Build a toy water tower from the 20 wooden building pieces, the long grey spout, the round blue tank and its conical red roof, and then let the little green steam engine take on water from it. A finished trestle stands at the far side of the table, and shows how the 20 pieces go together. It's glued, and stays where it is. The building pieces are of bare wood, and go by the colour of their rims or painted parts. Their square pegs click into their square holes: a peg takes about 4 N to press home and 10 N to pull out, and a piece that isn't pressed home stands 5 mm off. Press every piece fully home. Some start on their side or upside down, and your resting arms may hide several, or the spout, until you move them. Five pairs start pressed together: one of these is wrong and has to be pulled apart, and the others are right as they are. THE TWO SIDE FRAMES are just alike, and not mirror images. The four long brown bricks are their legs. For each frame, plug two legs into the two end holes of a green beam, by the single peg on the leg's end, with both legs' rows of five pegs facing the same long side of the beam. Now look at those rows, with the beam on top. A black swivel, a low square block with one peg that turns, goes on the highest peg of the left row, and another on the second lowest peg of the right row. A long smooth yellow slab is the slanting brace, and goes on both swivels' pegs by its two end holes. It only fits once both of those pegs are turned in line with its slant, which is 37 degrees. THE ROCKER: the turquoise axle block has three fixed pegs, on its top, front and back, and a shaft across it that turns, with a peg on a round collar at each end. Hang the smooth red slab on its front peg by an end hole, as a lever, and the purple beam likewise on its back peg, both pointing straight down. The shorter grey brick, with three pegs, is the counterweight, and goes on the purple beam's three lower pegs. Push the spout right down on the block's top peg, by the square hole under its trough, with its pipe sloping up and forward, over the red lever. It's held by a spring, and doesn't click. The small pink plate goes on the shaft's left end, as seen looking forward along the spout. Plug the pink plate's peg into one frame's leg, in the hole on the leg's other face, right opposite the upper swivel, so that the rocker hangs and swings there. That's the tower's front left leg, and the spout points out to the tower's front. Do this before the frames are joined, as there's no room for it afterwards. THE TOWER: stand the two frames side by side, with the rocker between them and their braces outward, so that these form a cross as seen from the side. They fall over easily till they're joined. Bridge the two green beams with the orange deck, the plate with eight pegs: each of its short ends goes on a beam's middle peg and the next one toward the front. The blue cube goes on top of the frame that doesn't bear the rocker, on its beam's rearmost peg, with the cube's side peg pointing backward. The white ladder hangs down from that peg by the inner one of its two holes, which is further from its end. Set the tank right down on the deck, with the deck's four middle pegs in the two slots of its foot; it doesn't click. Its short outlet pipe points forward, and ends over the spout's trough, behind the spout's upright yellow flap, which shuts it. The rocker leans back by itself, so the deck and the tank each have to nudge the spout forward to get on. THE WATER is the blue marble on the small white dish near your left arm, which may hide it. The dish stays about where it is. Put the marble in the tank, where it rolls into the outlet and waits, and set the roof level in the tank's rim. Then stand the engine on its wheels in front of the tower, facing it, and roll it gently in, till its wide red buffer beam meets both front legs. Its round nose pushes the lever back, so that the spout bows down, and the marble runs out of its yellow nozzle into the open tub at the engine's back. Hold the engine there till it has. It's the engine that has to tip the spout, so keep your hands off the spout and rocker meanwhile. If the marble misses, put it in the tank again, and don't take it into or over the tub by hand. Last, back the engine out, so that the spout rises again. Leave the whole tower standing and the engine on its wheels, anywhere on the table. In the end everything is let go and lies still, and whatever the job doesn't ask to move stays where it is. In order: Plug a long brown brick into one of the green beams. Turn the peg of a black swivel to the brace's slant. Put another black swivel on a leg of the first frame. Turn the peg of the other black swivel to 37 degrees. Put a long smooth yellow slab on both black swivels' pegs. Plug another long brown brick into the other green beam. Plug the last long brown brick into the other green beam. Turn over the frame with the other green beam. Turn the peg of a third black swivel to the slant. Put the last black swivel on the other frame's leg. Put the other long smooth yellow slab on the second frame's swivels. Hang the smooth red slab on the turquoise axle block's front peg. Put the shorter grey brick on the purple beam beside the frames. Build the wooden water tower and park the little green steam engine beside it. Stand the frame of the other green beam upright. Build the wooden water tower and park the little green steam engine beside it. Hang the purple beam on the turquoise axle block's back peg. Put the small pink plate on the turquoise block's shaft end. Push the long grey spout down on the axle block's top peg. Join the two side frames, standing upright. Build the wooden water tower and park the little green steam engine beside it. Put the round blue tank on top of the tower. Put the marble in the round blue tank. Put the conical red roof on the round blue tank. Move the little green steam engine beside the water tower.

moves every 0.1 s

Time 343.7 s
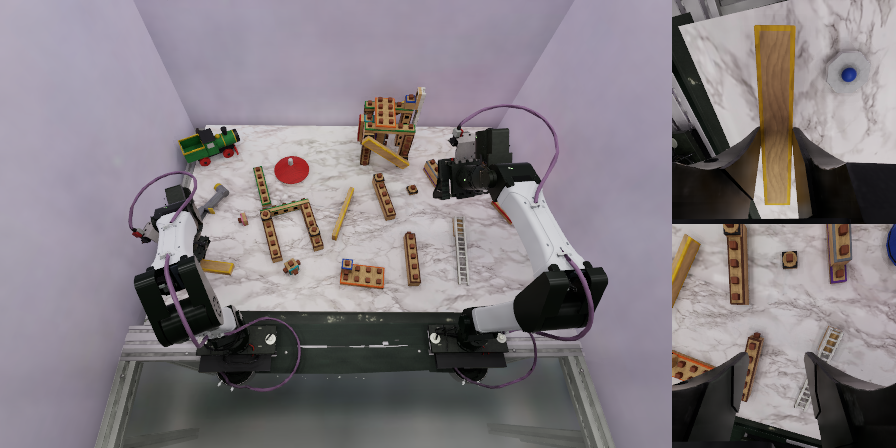C561 R579687382479578559596508525061 L412719343461592497524513596031

L551471517486557480490
L552470514487559480490
L553469511488559481490
L552470509489560482490
L551472507490561482490
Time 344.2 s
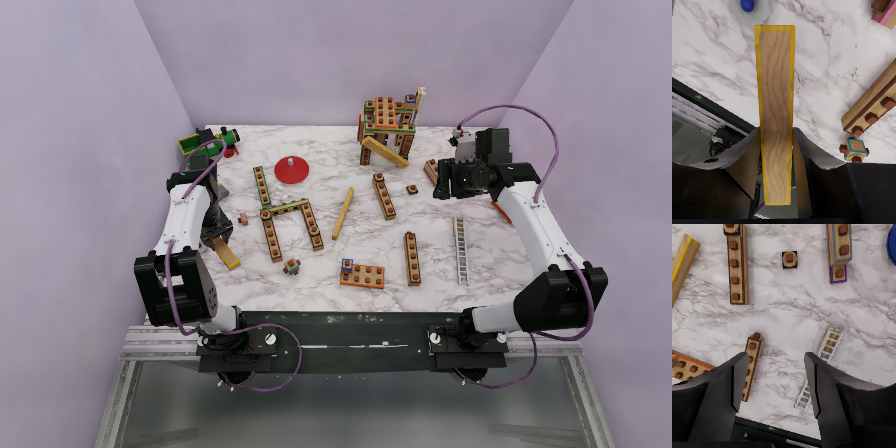C561 R579687382479578559596508525061 L429706351480598506583514554031

L548477506491561483490
L546480505492562483490
L543485507494562483490
L542488509495563482490
L540493512498563482490
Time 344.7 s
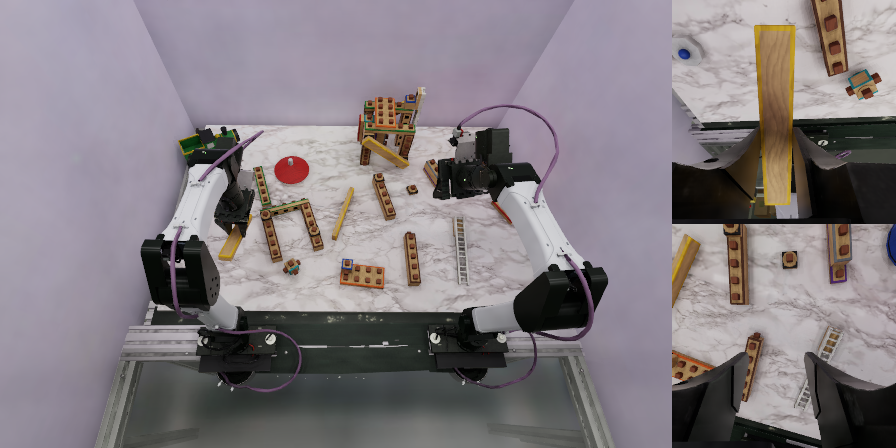C561 R579687382479578559596508525061 L442699356499600505599502484031

L539497515499563481490
L539502517502563480490
L539506520504563479490
L539510522506563478490
L541512525508563477490
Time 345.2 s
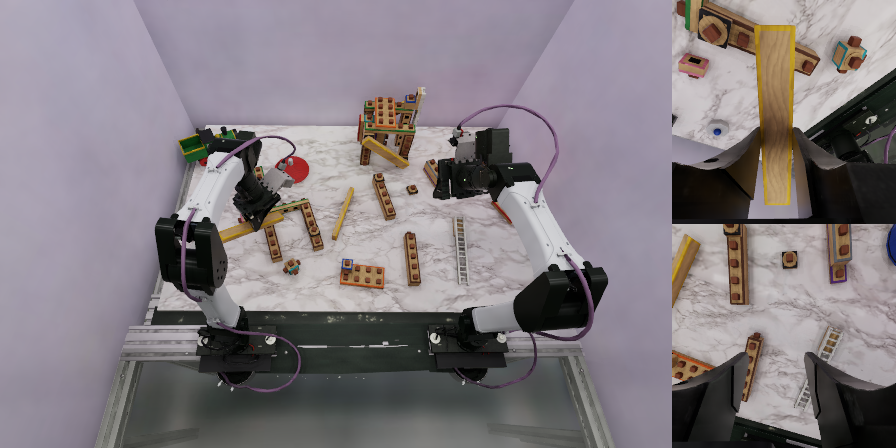C561 R579687382479578559596508525061 L452702363518598497562487422031

L544513527511562476490
L547514528514561474490
L550513529516559473490
L551512531518556472490
L548513528516546474490
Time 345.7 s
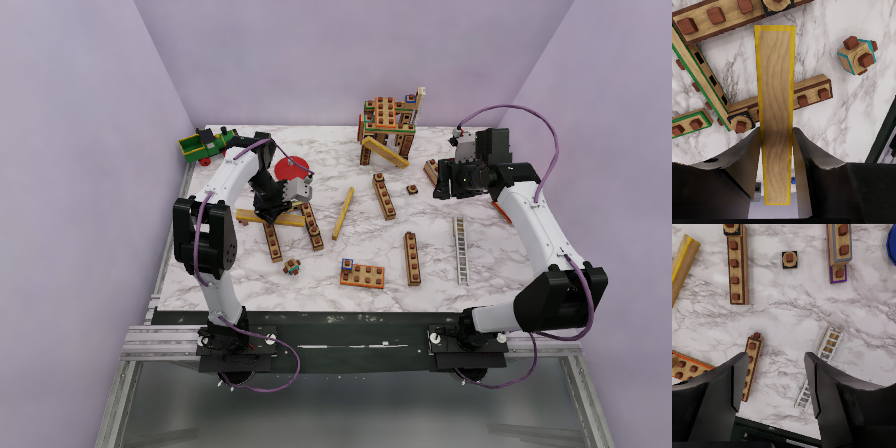C561 R579687382479578559596508525061 L463710373535593489496490401031

L545515524514538477490
L534517513509525482490
L525518504504515486490
L519511498502508489490
L515508493499504490490
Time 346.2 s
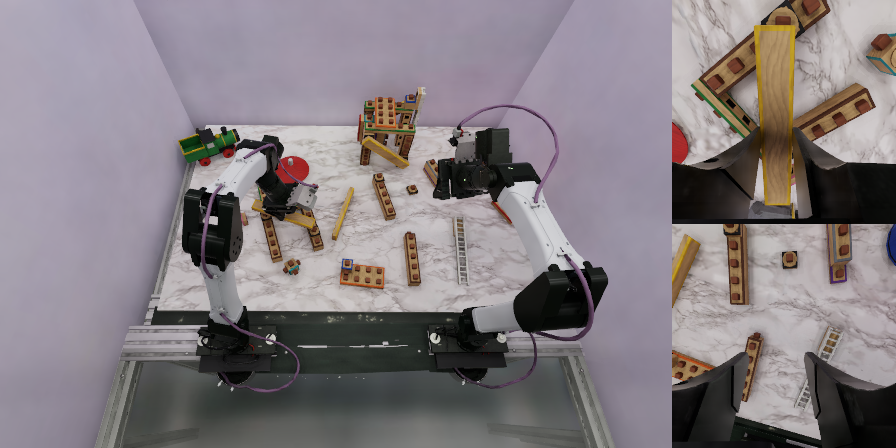C561 R579687382479578559596508525061 L469717379541590488470501405031

L514505492497502491490
L514503492497501492490
L513502491497501492490
L513502491497501492490
L512501491497501493490
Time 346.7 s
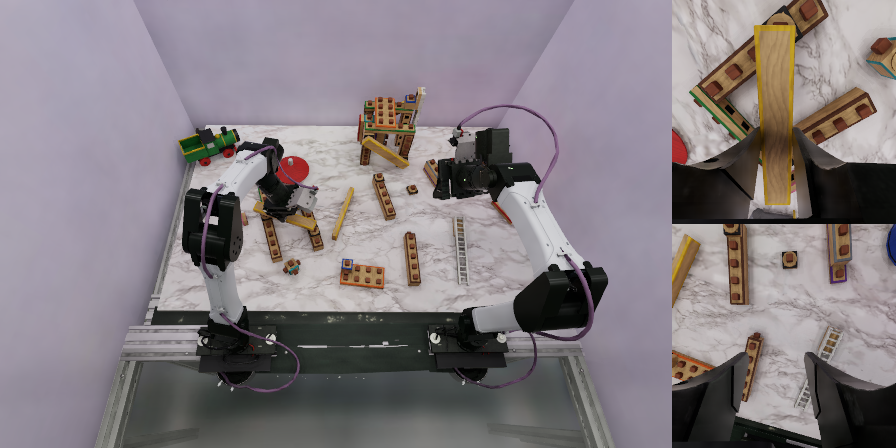C561 R579687382479578559596508525061 L471718378544589486469501405031

L510499494498500494490
L507498497499500496490
L504498498
L501498499
hold
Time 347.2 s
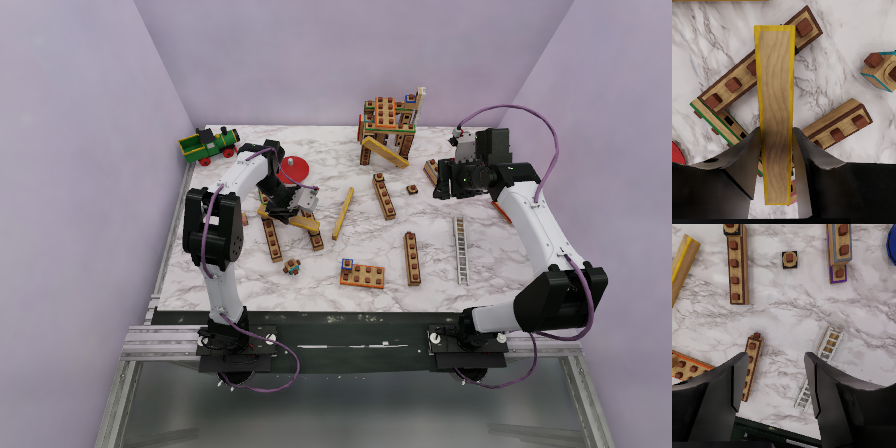C561 R579687382479578559596508525061 L473718377548587485468501405031

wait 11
L500501500500501500490
L501502499
L501502499
L501503499
hold
hold
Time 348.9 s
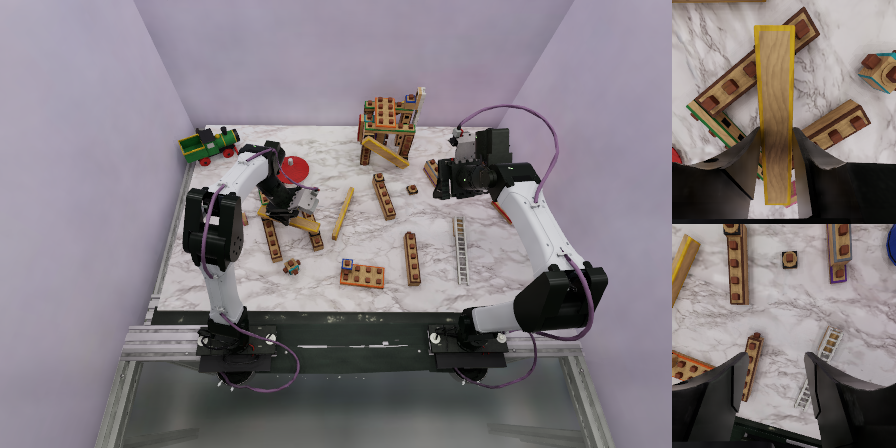C561 R579687382479578559596508525061 L473719376548586484468500405031

hold
L500501502
L500501502
L500500502
L500502502
L500503501
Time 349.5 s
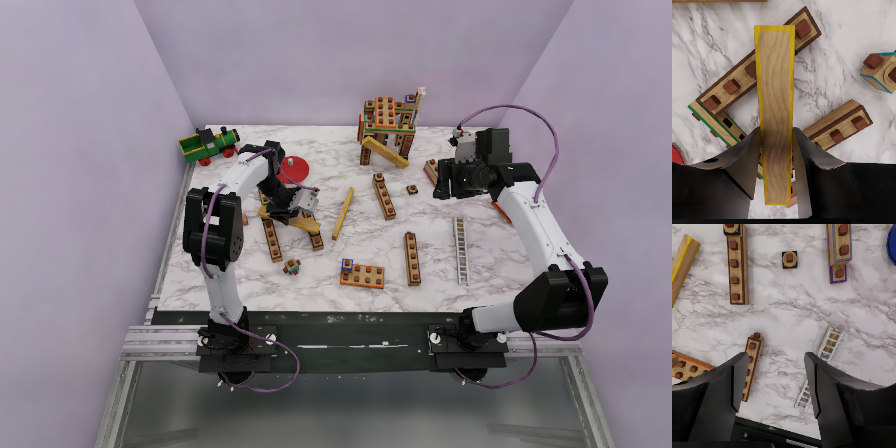C561 R579687382479578559596508525061 L473719376548586484468501405031

L499504500
L499505499
L499504499
L499502500
hold
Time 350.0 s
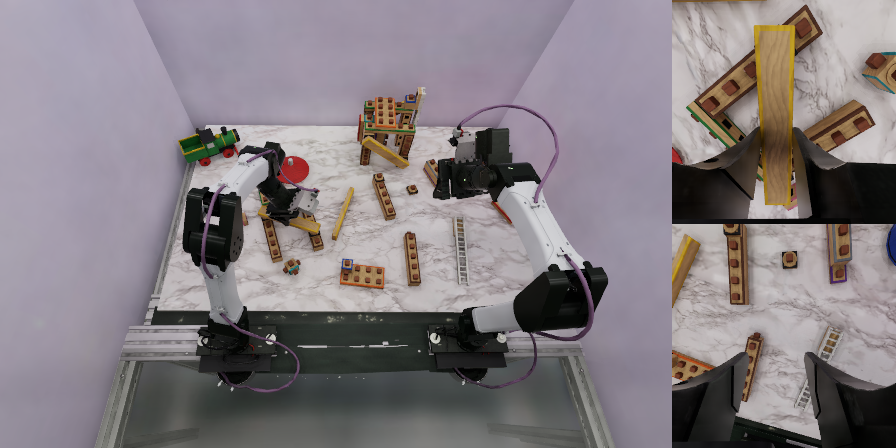C561 R579687382479578559596508525061 L473720376548586484467501405031

hold
L497508499499500502490
L495515499499500503490
L492522496497500505490
L489527494495501507490
L487531490493501509490
L484536487491501510490
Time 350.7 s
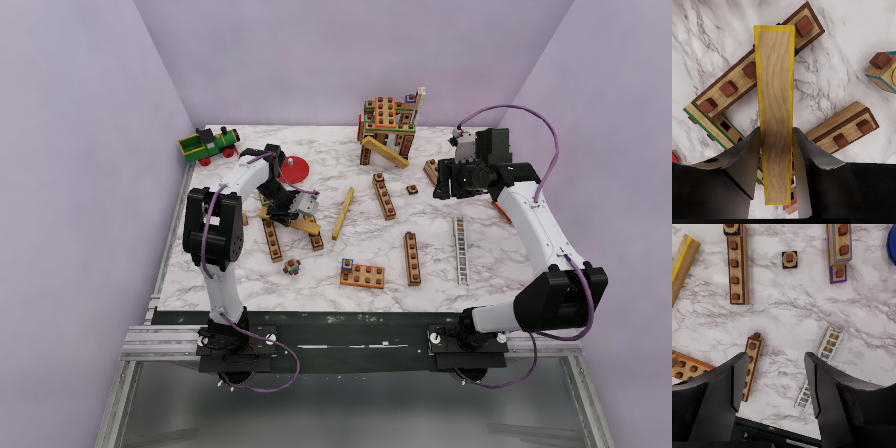C561 R579687382479578559596508525061 L473722376548587485467502406031

L485535487491501510490
L485532487491501509490
L487532487490500508490
L489531486490500507490
L492523490492500505490
L496515493494500503490
L498507497497500501490
L500499500499500500490
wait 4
L500500500499500500536
L500500500499500500536
L500499500499500500533
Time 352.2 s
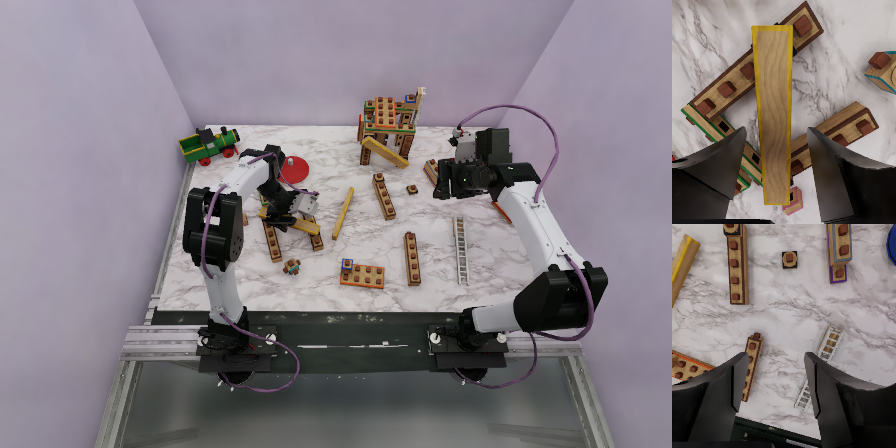C561 R579687382479578559596508525061 L473722376547587484467501406065

hold
L500499503
L501500503
L500501502
L500502501
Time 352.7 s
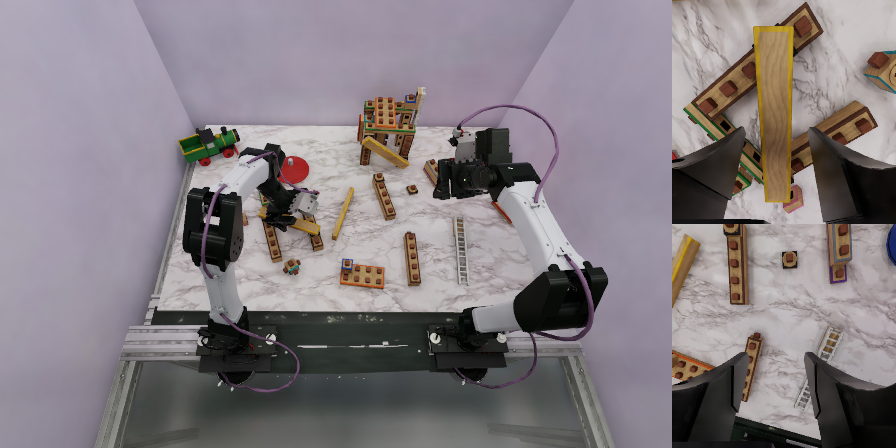C561 R579687382479578559596508525061 L473721376547587484467501406066

L500502501
L501502500
hold
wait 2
R496501518504502499500 L496488493495494503500
R492503536508504498500 L491476486489489507500
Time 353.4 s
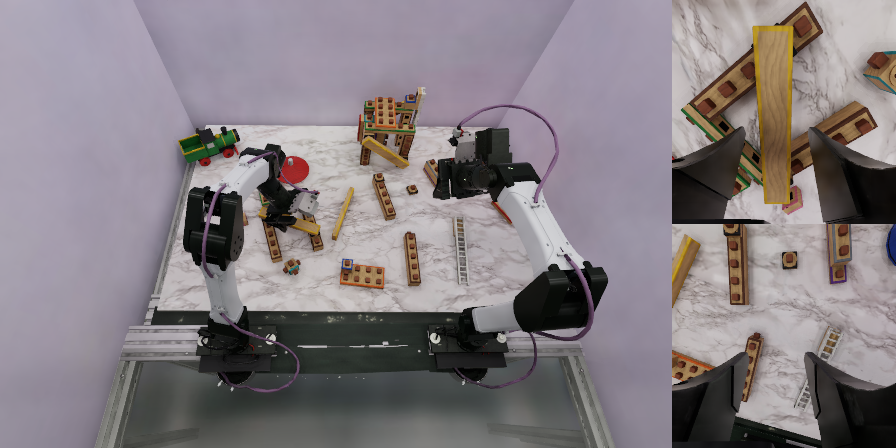C561 R579687383479578559597507525061 L473721376547587483468499405066

R478515555510505498500 L483466494484473513500
R465525568510504498500 L476462504481460518500
R452532571511504499500 L469468514479445523500
R446533570512504500500 L464477518477436525500
R445533562513504501505 L461487520477428525500
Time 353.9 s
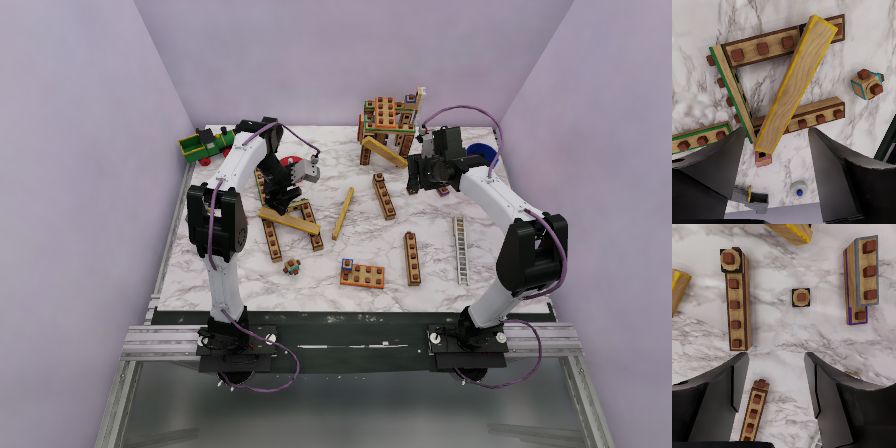C561 R565705402483578560597502525061 L468707384539592491517483403066

R443532556513504501505 L461492522480424525500
R449528545512504501500 L465503524483421523500
R455525536511503502500 L467512526486420522500
R466515526509503502500 L469527526489420520500
R475507521508503502500 L469537527491421519500
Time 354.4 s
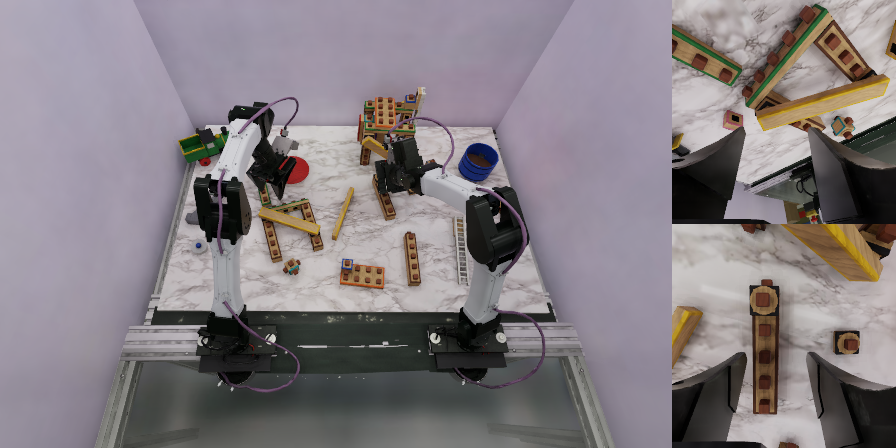C561 R548722411484576563597499526065 L459710394519598498588482457066

R484497518507503502500 L471541527494428518500
R489492515507503502500 L472542530497435517500
R492490513506502502500 L477534528500449514500
R493491511505502502500 L480525524502461512500
R493492509504502502500 L485512518504475509500
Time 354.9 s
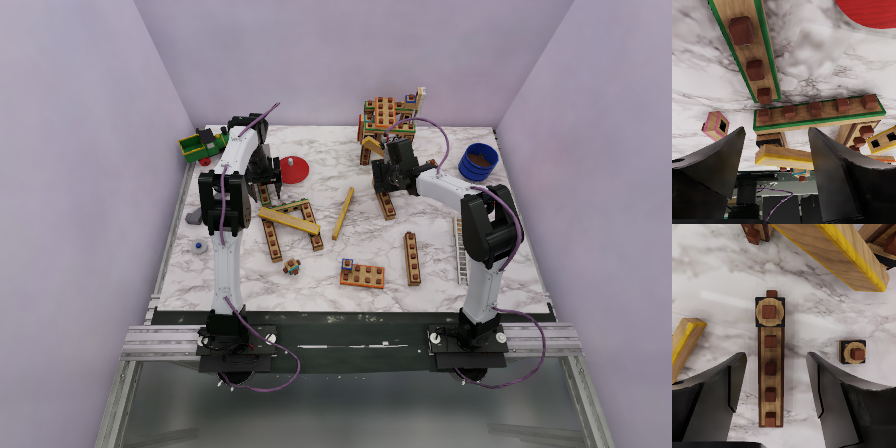C561 R546722414484574566597499525065 L453725400506600495598495519066

R493493509504502502500 L488503514505485507500
R494494507504501501500 L490499511505491506500
R496497504 L491499509504494505500
R499500502 L490499508504496505500
L490499508503497505500
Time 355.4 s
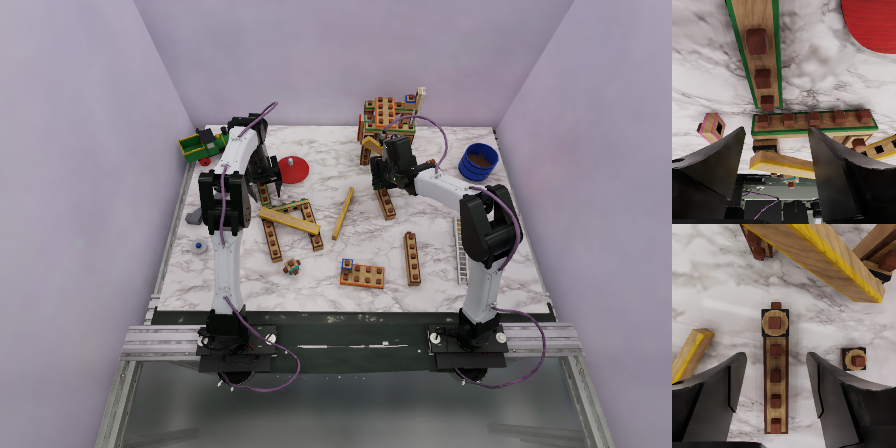C561 R545720416484571569597499524065 L452726402503600497596498527066

L491499507503497504500
L493498505502498503500
L496500502
hold
hold
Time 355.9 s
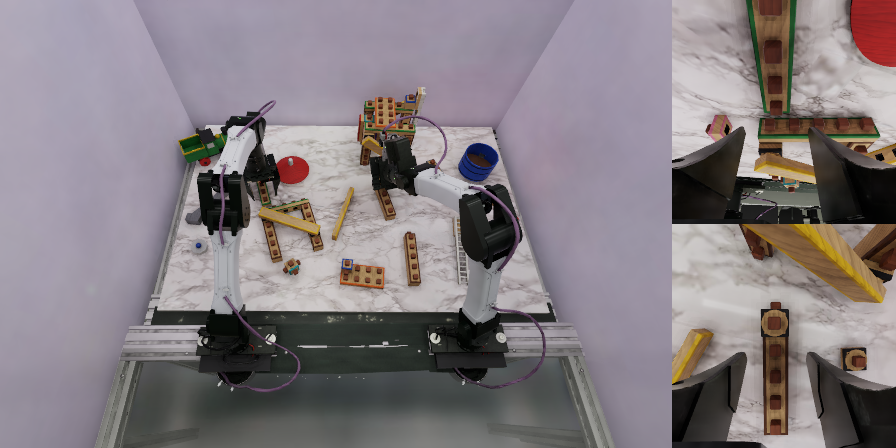C561 R545721416484571569597499523065 L450725403500600499596501530066

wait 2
R499508503501500501500 L501512503501501499500
R497516506502500501500 L501524506502501499500
R498525505 L501530502500501499500
R499533501 L500534495497500499500
R502534496498500499500 L500525493496500499500
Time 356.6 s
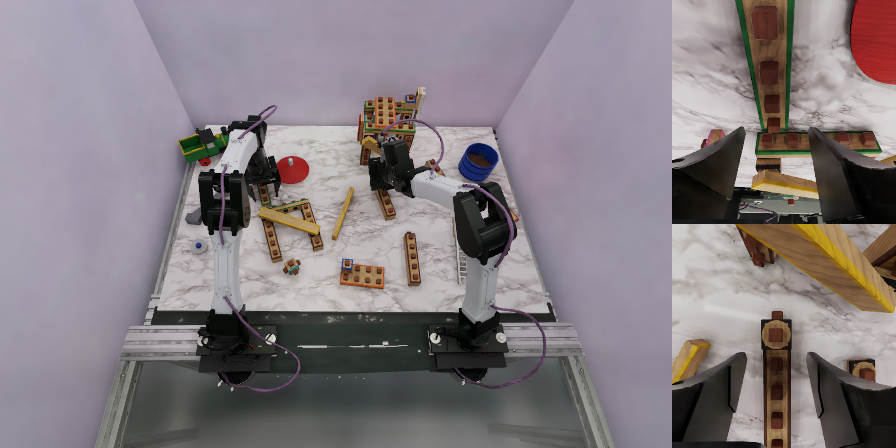C561 R544725418483569570597500523065 L450731405500600501596500530066

R503531493497500499500 L500518493497500499500
R503522493497500499500 L500512494
R503515493 L500510493
R503511493 L500508493497501499500
R503511493 L500507492497501499500
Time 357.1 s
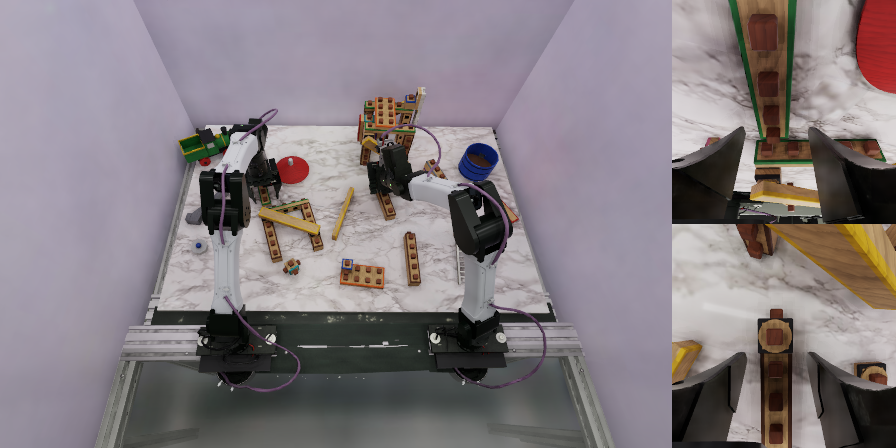C561 R544729418483569570597500523065 L450733405500600501596500530066

R503511492 L500506493497501499500
R503510492 L500504495
R502507495 L501501498
R501503498
hold
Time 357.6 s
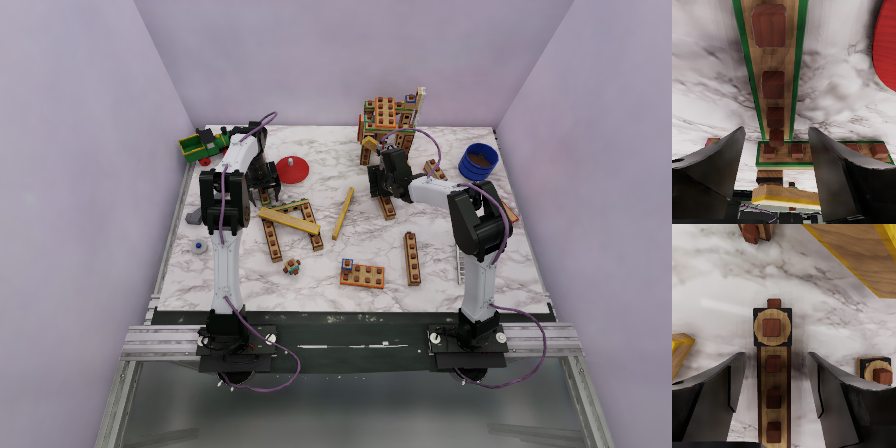C561 R544732416484571569597499523065 L450735403500600499595501530066

hold
hold
R500501500500500500460 L501499500500500500460
R500501500500500500460 L501499500500500500460
R500501500500500500460 L501499500500500500460
